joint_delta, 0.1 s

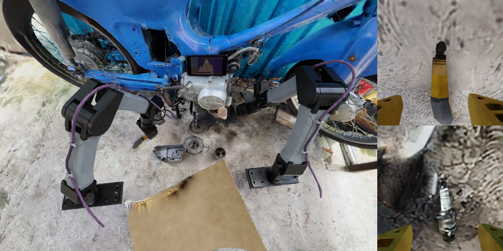R joints -6 127 55 2 -7 -17, 391 -379 48, 34 8 -93, 22 -98 -1, 55. L joints -34 135 74 -37 -8 19, 297 185 46, -4 18 -98, -81 -59 -8, 56. Camera -31 29 810, 41 -9 -91, -10 -99 5

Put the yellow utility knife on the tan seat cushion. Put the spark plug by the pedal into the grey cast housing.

R500500500500500500499 L501499496495502500499
